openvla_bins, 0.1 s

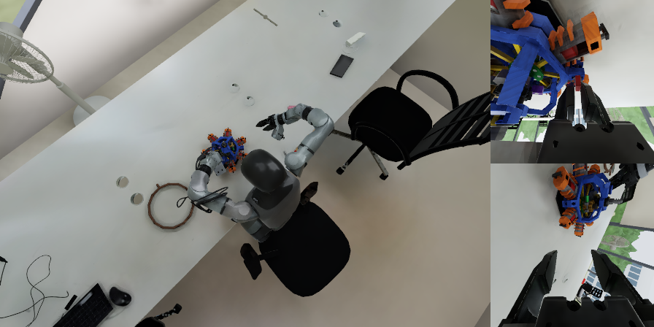R 78 -176 1193, -77 23 59, -63 -22 -74, 51. L -174 -36 1214, -26 -9 96, -84 50 -18, 9. Camera 1235, -1 -30 -95

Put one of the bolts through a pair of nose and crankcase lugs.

128 128 128 128 128 128 160 129 128 128 128 128 128 67
